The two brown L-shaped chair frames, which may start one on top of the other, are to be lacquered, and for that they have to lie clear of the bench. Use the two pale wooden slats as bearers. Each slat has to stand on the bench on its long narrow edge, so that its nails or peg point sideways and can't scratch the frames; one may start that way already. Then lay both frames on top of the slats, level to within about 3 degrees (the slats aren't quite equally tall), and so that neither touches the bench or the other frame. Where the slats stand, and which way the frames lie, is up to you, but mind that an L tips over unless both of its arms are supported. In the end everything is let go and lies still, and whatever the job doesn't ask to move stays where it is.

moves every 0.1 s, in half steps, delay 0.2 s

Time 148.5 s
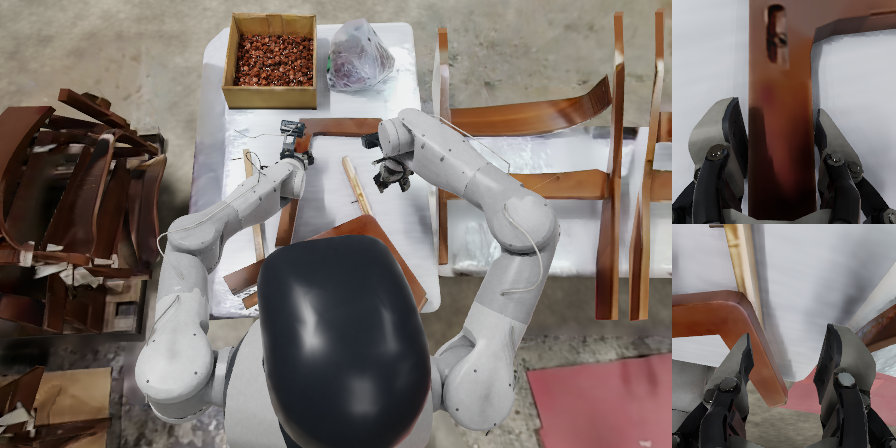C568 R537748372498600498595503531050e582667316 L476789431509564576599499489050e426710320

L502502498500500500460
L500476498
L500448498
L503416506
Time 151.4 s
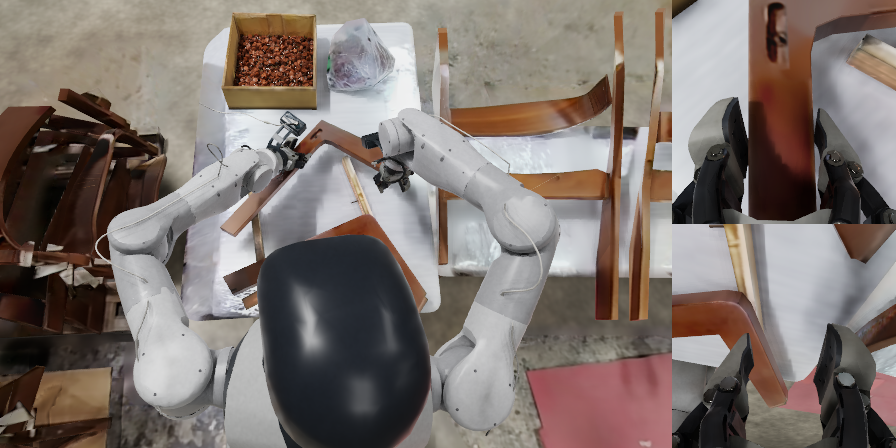C568 R537748372498600498595503531050e582667316 L483770416548565559578499437050e404696317

L495530480500524502490e501522496
L496554488498512498490
L499550490496504499490
L499534492
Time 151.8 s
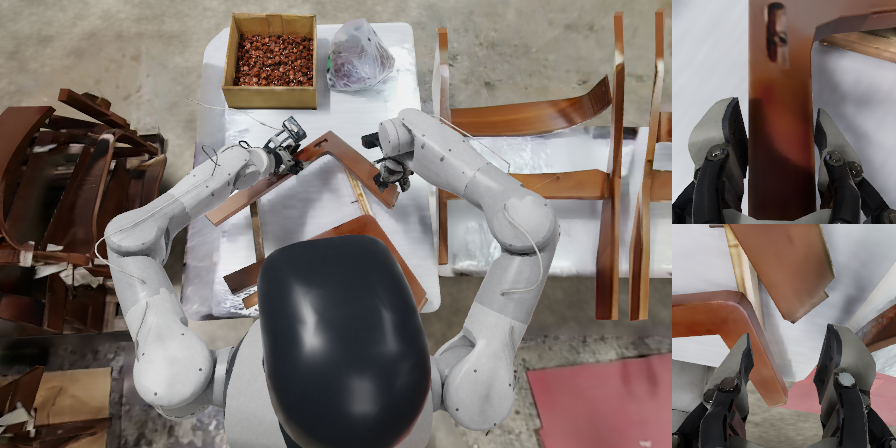C568 R537748372498600498595503531050e582667316 L483772410559565548563501422050e403697316

L499518496
L499514496
L499512494498500500537
L499510494498500500537
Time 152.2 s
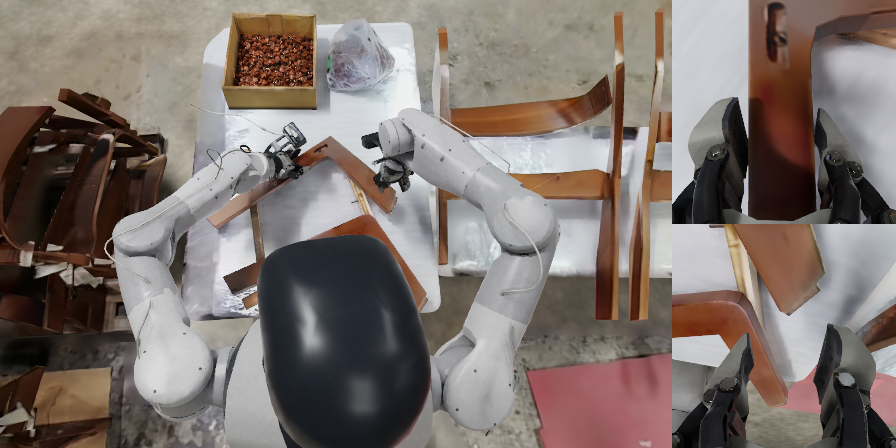C568 R537748372498600498595503531050e582667316 L483777410560565547562500421050e404700316

L499512494498500500531
L499512492498500500512
L497486492
L497458492
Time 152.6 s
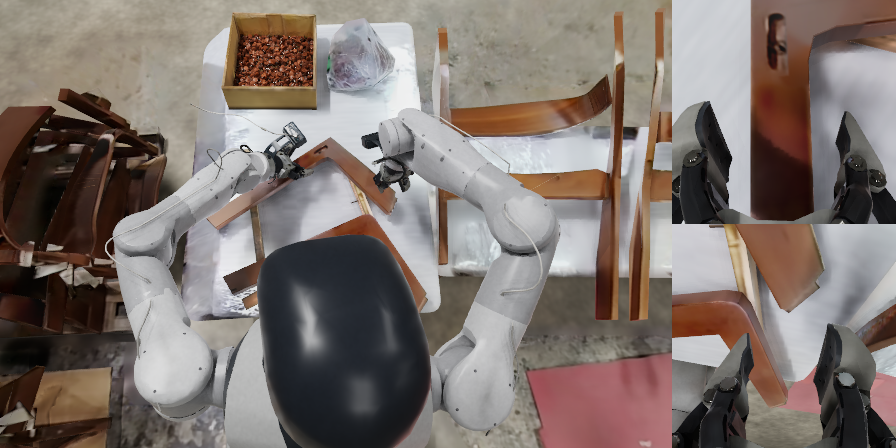C568 R537748372498600498595503531050e582667316 L484776410561564547562500421085e404700316

L500420500
L502402502
L502396502
L500398500
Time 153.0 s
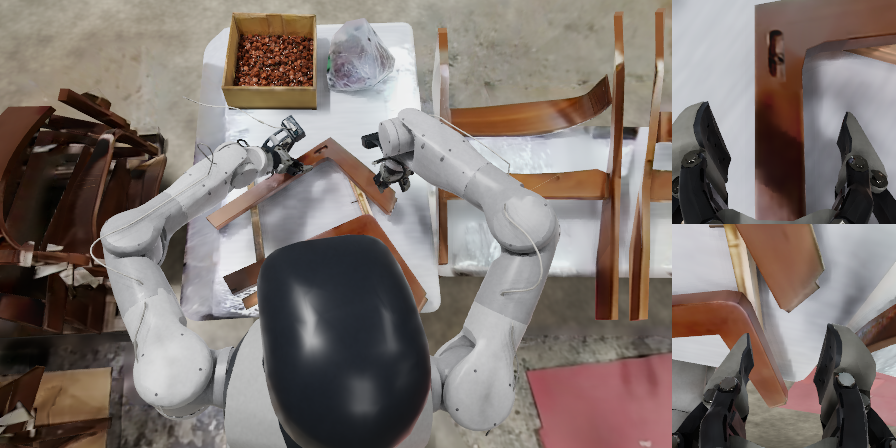C568 R537748372498600498595503531050e582667316 L483766409560565547562499422086e401695315

L500440500
L502480500e498504496
L499506496e500512498
L499506496
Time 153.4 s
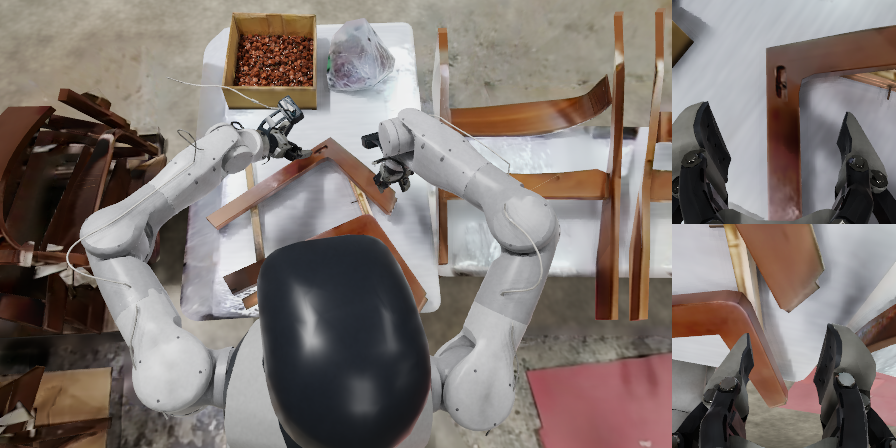C568 R537748372498600498595503531050e582667316 L483750410560564547562500421086e397688314

L498508498
L498508496
L498508498
L498506498
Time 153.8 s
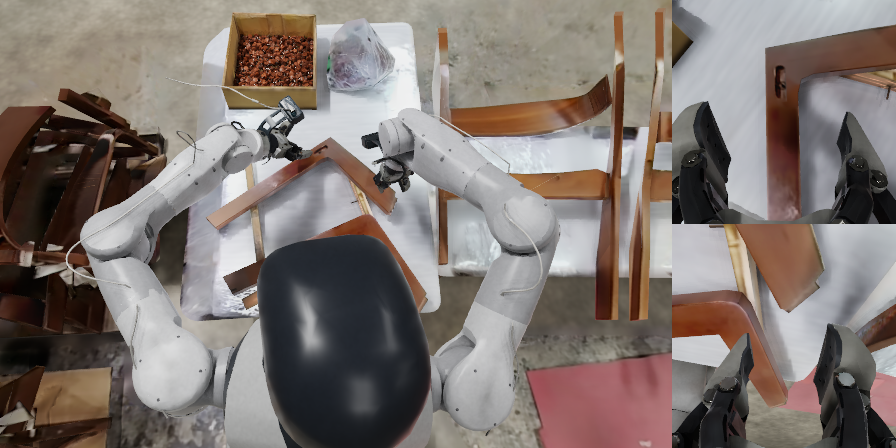C568 R537748372498600498595503531050e582667316 L484750410561564547562500421086e397689314

hold
hold
hold
hold
